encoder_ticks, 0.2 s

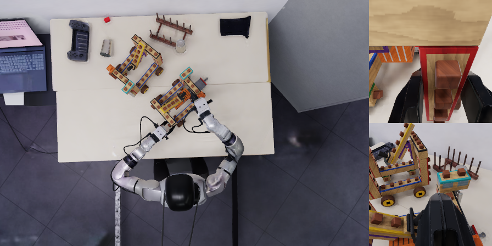R joints -72 -48 21 -4 83 51 -24, 424 -75 276, 86 44 -27, 45 -89 0, 0. L joints -36 65 -43 -24 -60 12 -2, 308 31 124, 58 -77 -27, -80 -60 0, 31. Camera 240 -24 1505, 5 -1 -100, -9 -100 0
1230,1498,2284,2006,2997,2632,1779,0,1639,2783,1553,1774,1362,2182,2021,31

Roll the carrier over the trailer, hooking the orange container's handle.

1230,1498,2284,2006,2997,2632,1779,0,1694,2839,1570,1747,1360,2139,2000,0
